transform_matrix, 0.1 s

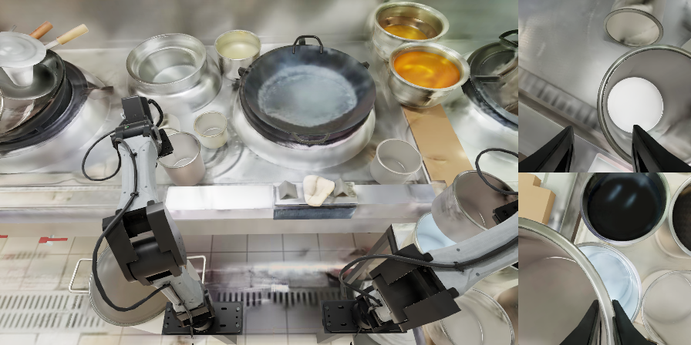R 116 -464 279, 25 -35 -90, -94 -32 -13, 10. L 407 356 203, 48 26 -84, 49 -87 1, 44. Camera -111 40 859, 56 2 -83, -1 -100 -3
right matrix: 0.240 -0.939 0.247 0.116 -0.880 -0.318 -0.352 -0.464 0.409 -0.133 -0.903 0.279; gripper: 0.010
left matrix: 0.724 0.490 0.485 0.407 0.416 -0.872 0.259 0.356 0.550 0.014 -0.835 0.203; gripper: 0.044

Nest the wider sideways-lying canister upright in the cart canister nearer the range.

right matrix: 0.197 -0.964 0.177 0.101 -0.906 -0.248 -0.344 -0.465 0.375 -0.092 -0.922 0.262; gripper: 0.000
left matrix: 0.725 0.490 0.485 0.407 0.416 -0.872 0.259 0.356 0.550 0.014 -0.835 0.203
